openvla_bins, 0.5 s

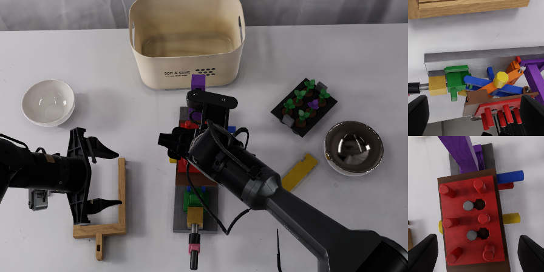R 0 22 886, -7 0 100, 97 22 7, 73. L -168 78 878, 61 15 78, -11 -96 27, 81. Camera 968, 0 -45 -89

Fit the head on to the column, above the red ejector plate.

129 135 102 86 79 161 188 128 134 140 147 122 198 167
